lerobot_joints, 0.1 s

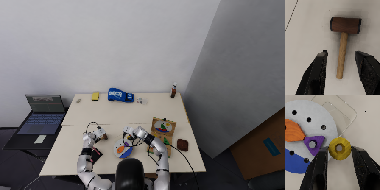R joints -93 -24 60 26 50 66 36, 345 44 126, 16 49 -86, 94 -35 -2, 30. L joints -55 58 -33 35 1 26 -62, 377 296 74, 43 -12 -90, -79 -54 -30, 36. Camera -62 -44 1023, 69 -2 -73, -3 -100 0
{"right_j1.pos": -92.9, "right_j2.pos": -24.0, "right_j3.pos": 59.8, "right_j4.pos": 25.7, "right_j5.pos": 50.3, "right_j6.pos": 66.2, "right_j7.pos": 35.5, "right_grip.pos": 36, "left_j1.pos": -54.6, "left_j2.pos": 58.1, "left_j3.pos": -33.3, "left_j4.pos": 34.7, "left_j5.pos": 1.3, "left_j6.pos": 25.8, "left_j7.pos": -61.8, "left_grip.pos": 44}

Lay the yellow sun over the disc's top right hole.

{"right_j1.pos": -94.7, "right_j2.pos": -19.0, "right_j3.pos": 62.9, "right_j4.pos": 30.1, "right_j5.pos": 47.8, "right_j6.pos": 62.2, "right_j7.pos": 39.1, "right_grip.pos": 0, "left_j1.pos": -54.6, "left_j2.pos": 58.1, "left_j3.pos": -33.3, "left_j4.pos": 34.7, "left_j5.pos": 1.3, "left_j6.pos": 25.8, "left_j7.pos": -61.8, "left_grip.pos": 44}
